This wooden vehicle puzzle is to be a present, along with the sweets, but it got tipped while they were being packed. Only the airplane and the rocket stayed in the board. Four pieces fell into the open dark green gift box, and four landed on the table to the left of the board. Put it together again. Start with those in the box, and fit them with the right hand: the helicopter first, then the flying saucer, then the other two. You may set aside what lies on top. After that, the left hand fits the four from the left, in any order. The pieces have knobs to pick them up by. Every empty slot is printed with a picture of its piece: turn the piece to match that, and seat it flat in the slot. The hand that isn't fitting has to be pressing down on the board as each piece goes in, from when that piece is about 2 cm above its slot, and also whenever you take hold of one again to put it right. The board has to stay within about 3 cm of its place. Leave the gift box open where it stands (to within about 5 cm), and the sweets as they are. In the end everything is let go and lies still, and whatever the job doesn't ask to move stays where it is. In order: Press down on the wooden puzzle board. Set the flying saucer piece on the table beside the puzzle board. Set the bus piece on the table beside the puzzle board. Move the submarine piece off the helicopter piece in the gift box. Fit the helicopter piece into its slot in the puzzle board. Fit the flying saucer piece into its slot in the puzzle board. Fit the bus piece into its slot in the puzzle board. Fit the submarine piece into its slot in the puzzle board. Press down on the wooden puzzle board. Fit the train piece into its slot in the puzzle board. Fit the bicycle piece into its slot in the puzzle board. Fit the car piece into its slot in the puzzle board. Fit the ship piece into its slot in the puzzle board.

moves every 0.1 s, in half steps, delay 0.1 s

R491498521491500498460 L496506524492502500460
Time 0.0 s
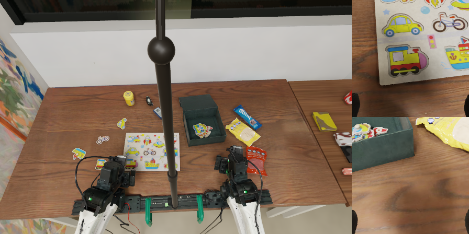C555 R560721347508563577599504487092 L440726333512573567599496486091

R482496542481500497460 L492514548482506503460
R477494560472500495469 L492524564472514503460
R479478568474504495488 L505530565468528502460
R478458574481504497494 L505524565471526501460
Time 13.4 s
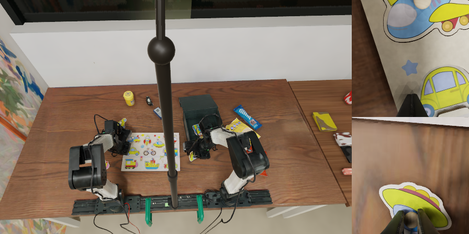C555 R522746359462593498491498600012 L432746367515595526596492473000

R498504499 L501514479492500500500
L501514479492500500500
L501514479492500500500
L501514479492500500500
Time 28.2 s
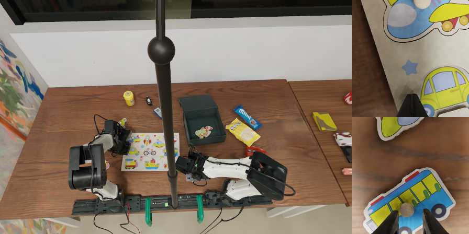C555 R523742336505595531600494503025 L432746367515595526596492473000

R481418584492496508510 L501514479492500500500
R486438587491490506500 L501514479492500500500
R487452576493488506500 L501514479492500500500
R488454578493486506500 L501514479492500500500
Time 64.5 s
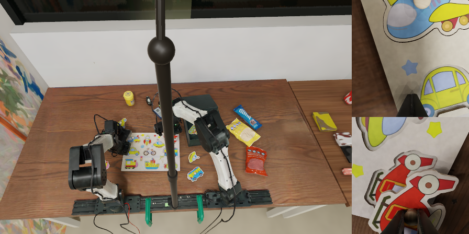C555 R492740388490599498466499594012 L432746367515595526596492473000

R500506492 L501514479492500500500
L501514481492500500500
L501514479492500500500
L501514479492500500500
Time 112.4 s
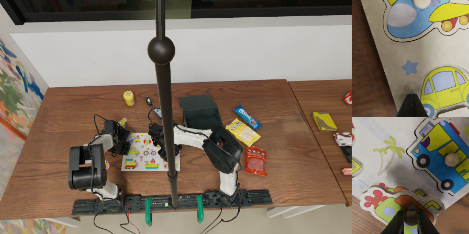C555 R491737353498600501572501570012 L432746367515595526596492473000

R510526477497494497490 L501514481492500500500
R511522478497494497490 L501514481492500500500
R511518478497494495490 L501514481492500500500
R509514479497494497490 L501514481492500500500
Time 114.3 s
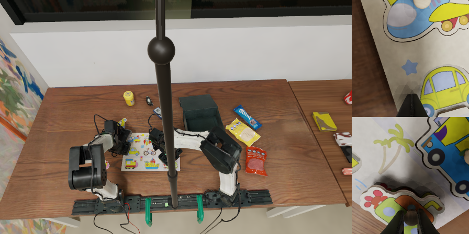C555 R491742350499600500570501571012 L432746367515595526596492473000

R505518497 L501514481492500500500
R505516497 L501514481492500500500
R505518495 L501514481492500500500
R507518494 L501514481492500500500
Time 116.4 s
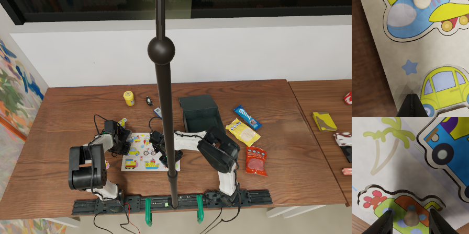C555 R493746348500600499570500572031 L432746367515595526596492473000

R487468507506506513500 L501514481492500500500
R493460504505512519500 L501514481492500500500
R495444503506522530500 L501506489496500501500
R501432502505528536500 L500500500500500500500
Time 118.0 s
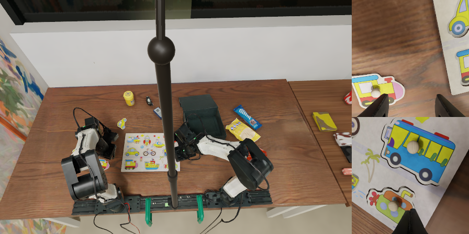C555 R499738354459591510585534539000 L416733352507600504596494473040

R504520499495502503500 L434482501498512517500
R506516498 L448484508500510515500
R504506499 L462490512503506512500
L471494516505504509500
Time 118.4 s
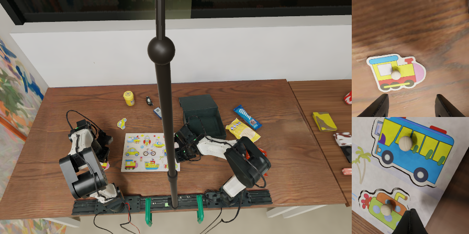C555 R500741354459591508585536538000 L409734348503600499595497470040

R502496501 L477498516504502507500
R502496501 L481502515504500507500
R502496501 L483504513505500505500
R500496500 L486508508503498505500
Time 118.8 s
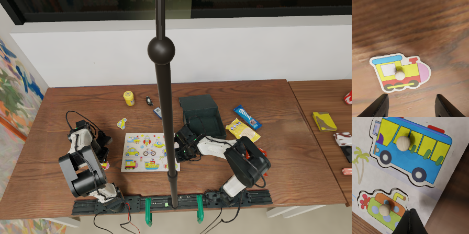C555 R500742354458591508585536537000 L407735348503600498595497469040

R500496500 L487510506
R500496500 L487508506
R499496502 L487500507
R499494502 L486496510
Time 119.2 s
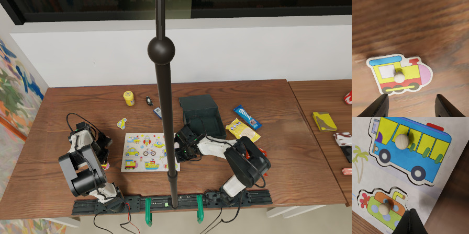C555 R500742353458590507585537537000 L407737347503600498595497470040

R499494502 L487494514503500505500
R499496502 L487494514503500505500
R499496502 L487494514505500505500
R499496502 L487492514505500505500
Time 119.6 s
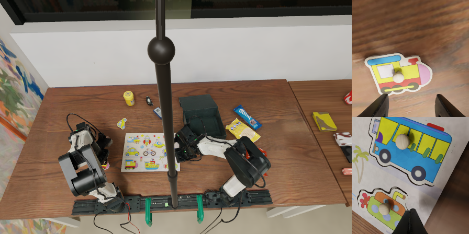C555 R500742353458590507585537537000 L407738347503600497595497470040

R499496502 L489492511503500505500
R499496502 L490492511
L490492511
L493492512
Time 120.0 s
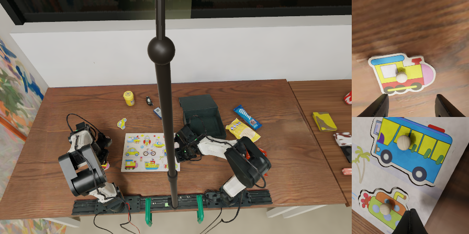C555 R500741354457590507585537537000 L406738347502600498595498470040

L495492512
L496494509
L499498504
hold
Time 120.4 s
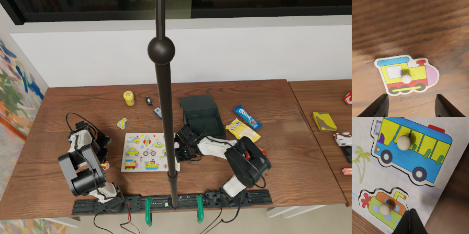C555 R500741354457590507585537537000 L406737348500600499595499470040

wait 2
R501508502500504500500 L498516499
R501514504 L493530496
R503522503498506499500 L494540487
R508528498493508498500 L502544475495500495500
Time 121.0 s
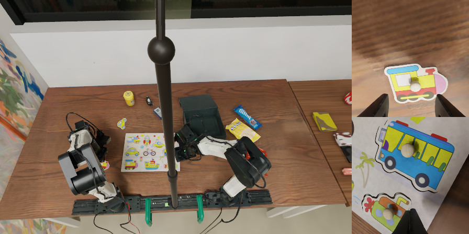C555 R499741355455589510584538538000 L404738351498600503595502470040

R512532491491506496500 L508536469492502494500
R517536485488506493500 L511532470492502494500
R516534483490504492500 L512532474493502496500
R516534481490504492500 L512534474493500496500
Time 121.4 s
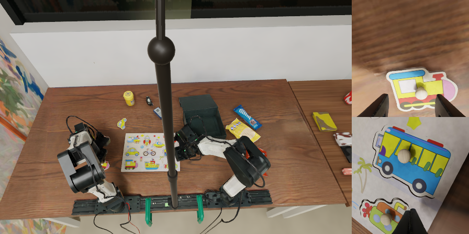C555 R499742356455589511585538537000 L402741351498600503595503470040

R514532484490504492500 L514530474490500494500
R516532481489504490500 L514526474492500494500
R518534481489504489500 L512524476493500496500
R520534480489504489500 L512524476493500496500
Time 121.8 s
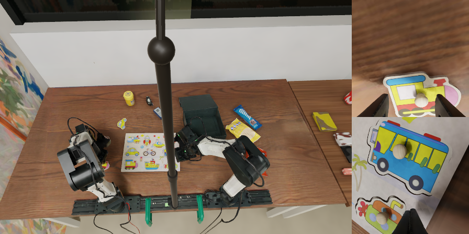C555 R500743355456589510585538536000 L403744351498600502595502470040

R520532480489504489500 L514522474493500496500
R520530480489504490500 L514520474493500496500
R518528483491504490500 L514516474493500496500
R516528483491504490500 L512514476493500496500
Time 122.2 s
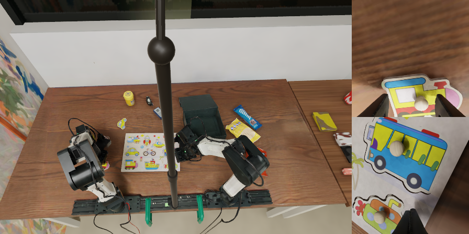C555 R500744355456590509585538536000 L403745351498600502595502469040

R517526485491504490500 L512514476493500496500
R517526485491504490500 L512514476493500496500
R513522488492504492500 L509512481495500495500
R509514494497502495500 L507508488
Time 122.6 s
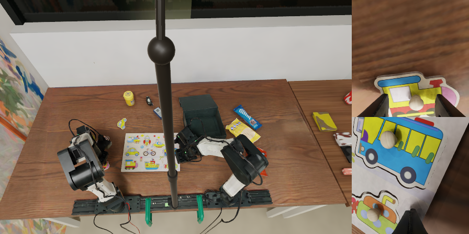C555 R501745353458591507586537534000 L404746349499600501595501469040

R507510494 L502504493
R507510496 L503502495
R507510496
R507510496
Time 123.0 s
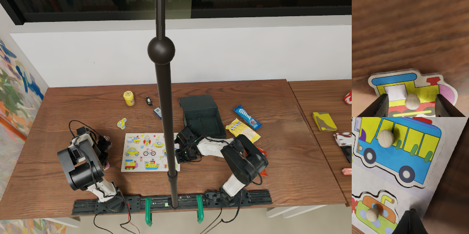C555 R501745353458591507587537533000 L404746348500600500595500469040

R507510496
R507510496
R507510496
R507510496
R507510496
R507510496
R509512494 L501500502500500500460
R512512491 L501500502500500500460
R514514490 L498472509505498503484
R515514488 L494442518507496504489
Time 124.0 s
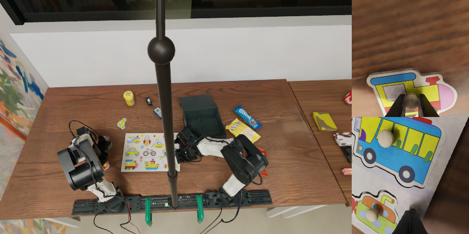C555 R501745353458591507587537533000 L404746348500600499595499469012

R517514487 L492432525512496507489
R517514487 L506424544519494509489
R515514486 L533424539517492508490
R515514486 L542434532512492505490
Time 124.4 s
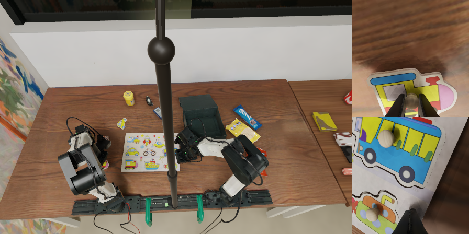C555 R501745353458590507586538533000 L406740346501600498596499471012

R515514486 L551454530512488505490
R515514488 L562472525509486504490
R515514488 L571482516507486502490
R515514488 L577484510506484500490
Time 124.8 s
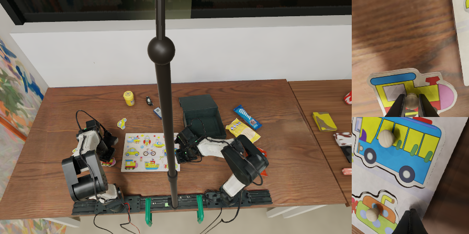C555 R501745353458590507586538533000 L416735349500600499596500472012

R515514486 L583486507504484501490
R515514486 L573486510504484501490
R515514488 L566496507504482501490
R517514487 L557504505502482501490
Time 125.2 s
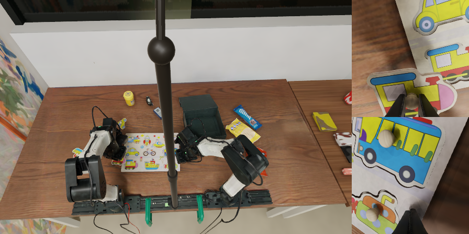C555 R501745353458590507586538533000 L428734350500600499597500474012

R515514488 L552508501500484500490
R515514486 L542508503502486499490
R515514486 L536510505500488500490
R515514488 L528514503500492500490
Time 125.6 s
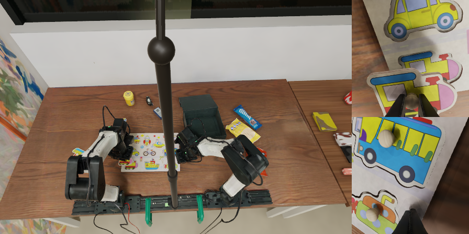C555 R501745353458590507586538533000 L436736349500600498598500479012

R515514488 L519516503502494499490
R515514488 L513516501
R515514486 L512516499
R515514486 L513516501
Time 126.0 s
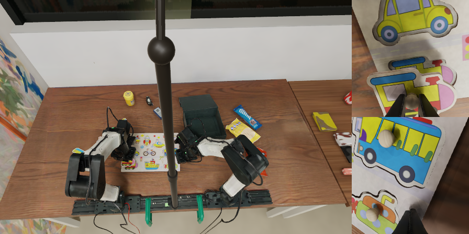C555 R501745353458590507586538533000 L438738349500600498598500482012

R515514488 L513514501
R517514487 L511510501
R515514488 L511506501
R515514486 L509502504
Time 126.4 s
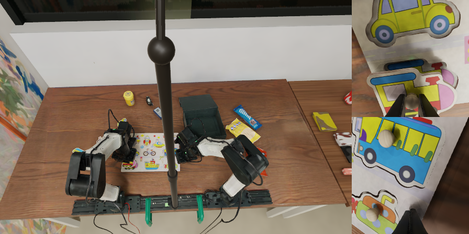C555 R501745353458590507586538533000 L438741349500600498598500482012

R515514486 L509500504
R515514488 L509500504
R515514488 L509500504
R515514488 L507500504
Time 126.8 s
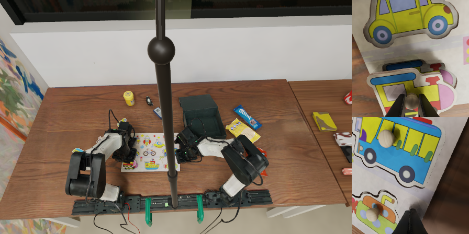C555 R501745353458590507586538533000 L439741349500600498598500482012

R515514486 L505500503
R515514486
R515514488
R517514487
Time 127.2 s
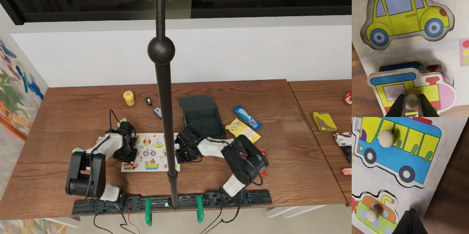C555 R501745353458590507586538533000 L439741349500600499598500482012

R515514488
R515514486
R515514486
R515514488 L501504498
R515514488 L505508495504500501490
R515514486 L505512488
R515514486 L503512487
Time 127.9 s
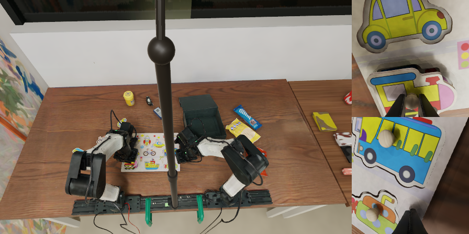C555 R501745353458590507586538533000 L440742349500600499598500481012

R515514488 L498510494500498500490
R517514487 L497508497
R515514488 L497506497
R515514486 L497504495
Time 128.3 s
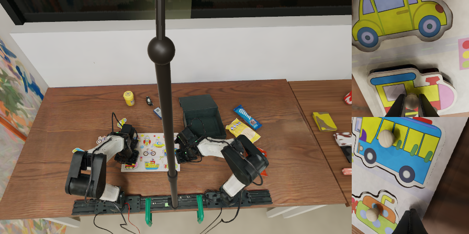C555 R501745353458590507586538533000 L441744348500600500598500482012

R515514486 L497502497
R515514488
R515514488
R515514488
R515514486
R515514486
R515514488
R517514487
R517514487
R515514486
R515514486
R515514486 L499500502498498501490
R515514488 L497502503
R515514488
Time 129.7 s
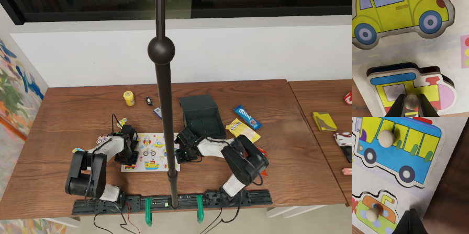C555 R501745353458590507586538533000 L441745347500600499598500482012

R515514488 L497498505
R515514488 L497498505
R515514486 L497498505
R515514486 L499498504
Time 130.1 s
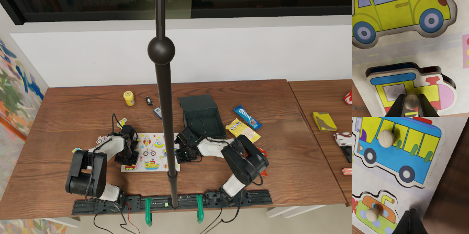C555 R501745353458590507586538533000 L440745347500600498598500482012

R515514488 L499496504
R517514487 L500496506
R515514488 L500496506
R515514486 L502496506
R515514486 L502496506
R515514488 L502496506
R515514488 L501496504
R515514488
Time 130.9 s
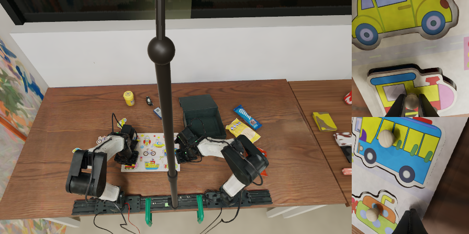C555 R501745353458590507586538533000 L440745347500600498598500482012

R515514488
R515514488
R515514486
R515514486 L501502502
R515514488 L501504504
R517514487 L501508502
R515514488 L501510502
